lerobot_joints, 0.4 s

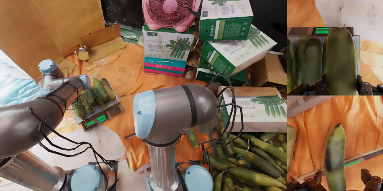R joints 102 -61 146 -175 -90 11, 304 -28 87, 0 0 -100, -1 100 0, 81. L joints 101 -73 116 -132 -90 -20, 474 451 244, -1 0 -100, -51 86 1, 58. Camera 26 -18 1126, 45 2 -89, 0 -100 -2
{"right_j1.pos": 101.6, "right_j2.pos": -61.2, "right_j3.pos": 146.4, "right_j4.pos": -175.3, "right_j5.pos": -90.1, "right_j6.pos": 10.9, "right_grip.pos": 92, "left_j1.pos": 101.1, "left_j2.pos": -73.2, "left_j3.pos": 116.0, "left_j4.pos": -132.4, "left_j5.pos": -90.0, "left_j6.pos": -19.7, "left_grip.pos": 66}

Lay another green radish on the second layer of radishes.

{"right_j1.pos": 99.7, "right_j2.pos": -59.5, "right_j3.pos": 148.9, "right_j4.pos": -179.4, "right_j5.pos": -90.1, "right_j6.pos": 10.0, "right_grip.pos": 92, "left_j1.pos": 101.1, "left_j2.pos": -73.2, "left_j3.pos": 116.0, "left_j4.pos": -132.4, "left_j5.pos": -90.0, "left_j6.pos": -19.6, "left_grip.pos": 21}
